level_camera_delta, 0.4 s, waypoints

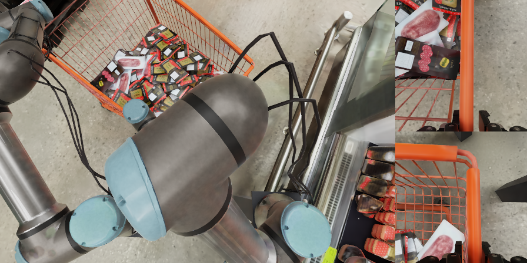R -204 900 219, 3 100 -2, -60 0 -80, 25. L -751 873 616, 7 100 -5, -60 0 -80, 25. Camera 1616, -4 97 26, 100 5 0

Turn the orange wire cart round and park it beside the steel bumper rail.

R528501502500500500501 L513501480500500501499
